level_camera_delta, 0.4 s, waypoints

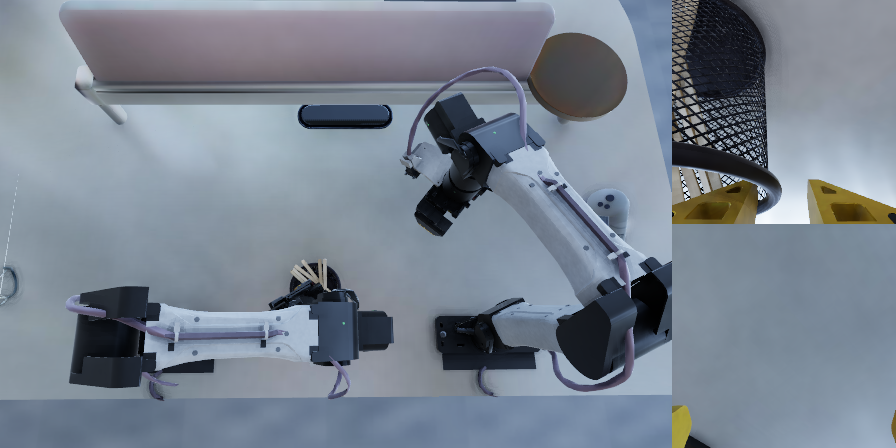R 214 716 235, 6 100 3, 63 -6 77, 93. L -67 745 60, -30 89 34, -85 -9 -53, 22. Camera 846, 1 97 26, 100 -1 0

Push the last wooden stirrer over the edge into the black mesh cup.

R501490505504500500501 L527442463504501478517
